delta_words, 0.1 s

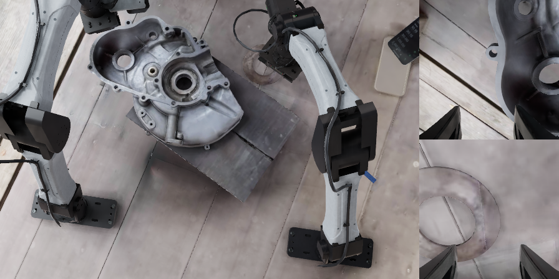R 171 1017 331, 1 100 -3, 80 -2 -61, 50. L -217 857 395, 3 99 17, 26 15 -95, 43. Camera 1066, 0 99 15, 100 0 0

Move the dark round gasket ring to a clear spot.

R down 21 away 4 tipaway 0 open 1 L right 0 tipaway 0 close 1
